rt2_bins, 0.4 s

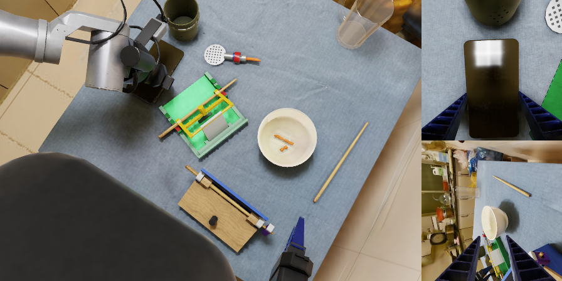R 218 -226 161, 88 7 -47, -45 -18 -87, 42. L 371 236 13, 32 1 -95, 2 -100 0, 83. Camera 167 -56 904, 14 9 -99, 52 -85 0

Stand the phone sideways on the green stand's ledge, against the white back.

0 128 128 128 128 128 128 150 128 126 154 127 127 125 151
